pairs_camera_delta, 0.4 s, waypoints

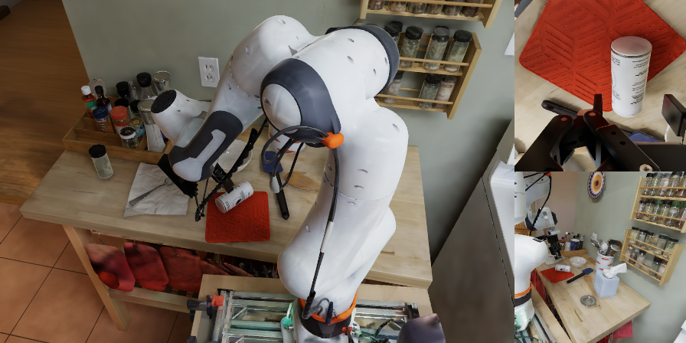R -95 33 1154, 31 54 78, -61 -52 60, 60. Camera 964, 0 -70 -71

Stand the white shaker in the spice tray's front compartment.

position x=+15 y=-8 z=+25 rotation rx=-9.9 ry=-14.3 rz=+12.7 grip=+4
